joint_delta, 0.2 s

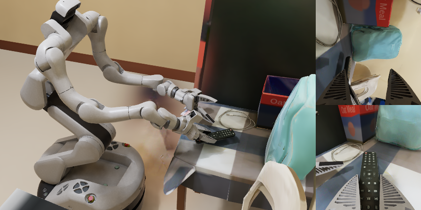R joints -20 -8 -21 -74 6 -45 27, 734 23 45, 60 55 -57, 62 -78 -9, 56. L joints 46 -3 -13 -82 -83 36 -5, 717 125 128, 92 -40 0, 0 0 100, 119. Base. Camera 998 -1459 1252, -29 77 -56, 94 35 0

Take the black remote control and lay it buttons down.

R496510545509536490510459 L488501503515501500498501 B500500500
